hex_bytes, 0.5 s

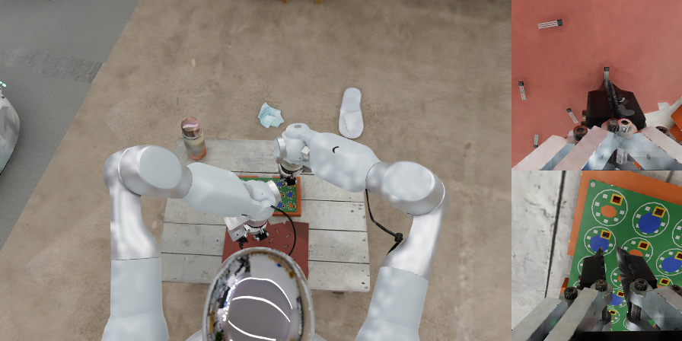R 80 1240 603, -8 99 10, 24 12 -96, 12. L -5 1280 436, 1 100 1, -47 -1 88, 2. Camera 1602, -1 89 46, 100 1 0

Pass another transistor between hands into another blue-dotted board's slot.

70794D62B96866EA90DC27EF8766D17F971E374FFF
